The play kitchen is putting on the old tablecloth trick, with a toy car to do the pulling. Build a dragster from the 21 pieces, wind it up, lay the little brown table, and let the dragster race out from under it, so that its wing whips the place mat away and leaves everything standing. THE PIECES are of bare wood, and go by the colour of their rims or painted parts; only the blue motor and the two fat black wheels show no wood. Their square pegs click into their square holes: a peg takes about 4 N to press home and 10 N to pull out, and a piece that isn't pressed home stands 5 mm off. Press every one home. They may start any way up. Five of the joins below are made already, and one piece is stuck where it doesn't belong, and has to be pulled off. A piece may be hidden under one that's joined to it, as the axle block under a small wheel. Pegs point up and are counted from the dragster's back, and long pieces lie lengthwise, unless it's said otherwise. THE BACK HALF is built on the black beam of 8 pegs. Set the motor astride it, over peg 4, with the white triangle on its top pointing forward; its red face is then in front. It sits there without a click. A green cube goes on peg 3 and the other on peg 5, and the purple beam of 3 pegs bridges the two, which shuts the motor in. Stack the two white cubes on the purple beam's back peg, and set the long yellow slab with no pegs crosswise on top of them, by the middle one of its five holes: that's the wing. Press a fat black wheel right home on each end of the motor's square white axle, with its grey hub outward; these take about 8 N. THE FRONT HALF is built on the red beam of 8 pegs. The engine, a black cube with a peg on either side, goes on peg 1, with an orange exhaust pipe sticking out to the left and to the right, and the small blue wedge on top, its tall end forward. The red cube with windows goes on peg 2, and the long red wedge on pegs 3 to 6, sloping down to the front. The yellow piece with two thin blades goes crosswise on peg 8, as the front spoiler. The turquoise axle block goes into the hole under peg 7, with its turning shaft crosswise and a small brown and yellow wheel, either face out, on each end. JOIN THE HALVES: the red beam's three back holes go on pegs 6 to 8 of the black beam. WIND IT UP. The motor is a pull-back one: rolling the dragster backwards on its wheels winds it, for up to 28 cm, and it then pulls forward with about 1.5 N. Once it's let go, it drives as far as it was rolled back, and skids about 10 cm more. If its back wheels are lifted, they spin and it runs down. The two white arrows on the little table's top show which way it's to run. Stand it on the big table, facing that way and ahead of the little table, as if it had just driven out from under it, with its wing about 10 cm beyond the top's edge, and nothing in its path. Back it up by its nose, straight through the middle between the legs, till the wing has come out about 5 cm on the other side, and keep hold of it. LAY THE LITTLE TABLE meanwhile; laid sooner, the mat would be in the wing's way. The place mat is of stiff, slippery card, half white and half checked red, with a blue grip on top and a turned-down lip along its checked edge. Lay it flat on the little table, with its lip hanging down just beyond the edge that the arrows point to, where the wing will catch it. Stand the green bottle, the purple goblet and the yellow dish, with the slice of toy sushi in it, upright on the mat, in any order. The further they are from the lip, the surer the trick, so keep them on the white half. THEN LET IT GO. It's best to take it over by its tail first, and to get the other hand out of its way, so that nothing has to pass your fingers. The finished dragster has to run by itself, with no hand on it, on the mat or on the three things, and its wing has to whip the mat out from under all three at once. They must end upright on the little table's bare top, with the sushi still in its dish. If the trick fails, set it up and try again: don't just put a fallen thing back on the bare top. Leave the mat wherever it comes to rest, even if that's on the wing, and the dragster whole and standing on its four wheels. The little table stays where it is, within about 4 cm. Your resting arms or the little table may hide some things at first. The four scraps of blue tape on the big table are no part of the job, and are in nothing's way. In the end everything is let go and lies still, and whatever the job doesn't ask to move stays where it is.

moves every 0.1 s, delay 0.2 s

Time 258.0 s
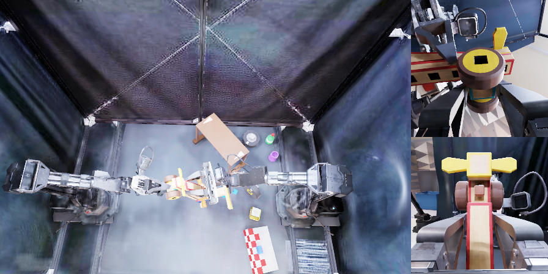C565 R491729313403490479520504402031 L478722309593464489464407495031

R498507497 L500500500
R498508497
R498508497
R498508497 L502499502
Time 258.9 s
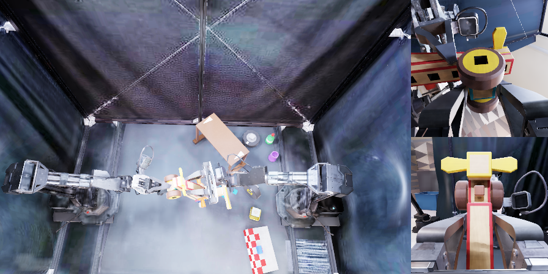C565 R491729313403489480520504402031 L478721309593466488465407495031

R497508497 L500500500500500500490
R497509495 L500500500
R497509494
R497509494
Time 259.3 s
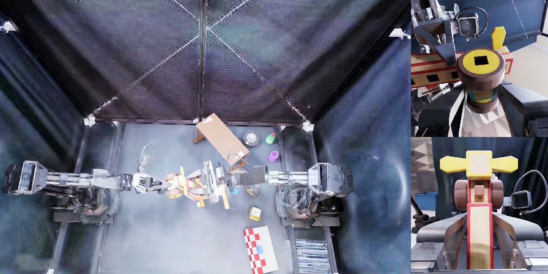C565 R492729314403489480520504402031 L479720310593466488466406495031

R497509494
R497511492500498498490 L501501502499499503490
R497513489500497497490 L501501503499499505490
R497514487500497497490 L502501504498499506490
R498515486500497496490 L502500505498498506490
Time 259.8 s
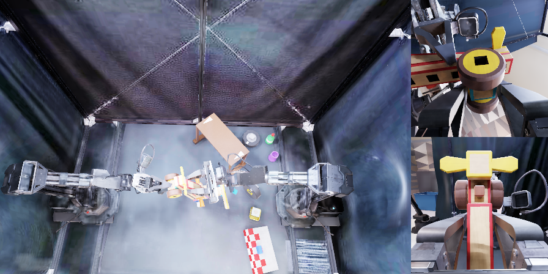C565 R492729313403489480520504402031 L479720310594467488467406495031

R497518488500497495490 L502501505498498506490
R497520489500497495490 L502501506497498507490
R497520490500497495490 L502501506497498506490
R498520489500498495490 L503502505499498503490
